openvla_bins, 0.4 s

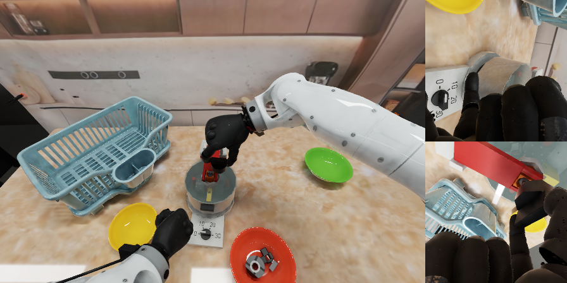R 18 54 500, -3 84 54, 97 15 -17, 43, tips -12 -126 189, -11 -173 188, -10 -141 106, 3 -138 95, 18 -131 88. L -121 237 472, -34 50 80, 51 -62 60, 64, tips -25 116 187, -20 195 186, -14 141 92, 4 140 85, 17 139 82. Camera 615, 0 -70 -71

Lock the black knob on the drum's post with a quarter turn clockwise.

114 127 133 128 121 120 65 128 128 128 128 128 128 128 128 128 128 128 128 128 128 128 128 128 128 128 128 128 185 128 128 128 128 128 128 128 128 128 128 128 128 128 128 128
